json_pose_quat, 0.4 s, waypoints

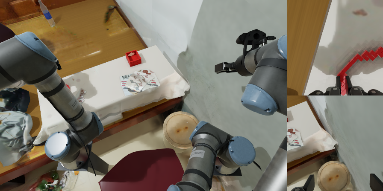R 265 -317 428, 48 3 -87, 1 -100 -3, 87. L 460 644 21, 0 0 -100, -70 -71 0, 12. Camera -169 0 963, 51 3 -86, 3 -100 -2
{"right": {"position": [0.265, -0.317, 0.428], "rotation": [0.014, -0.968, -0.001, -0.251], "gripper": 0.087}, "left": {"position": [0.460, 0.644, 0.021], "rotation": [0.000, -0.925, 0.379, 0.002], "gripper": 0.012}}

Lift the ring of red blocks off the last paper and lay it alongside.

{"left": {"position": [0.459, 0.644, 0.019], "gripper": 0.003}}
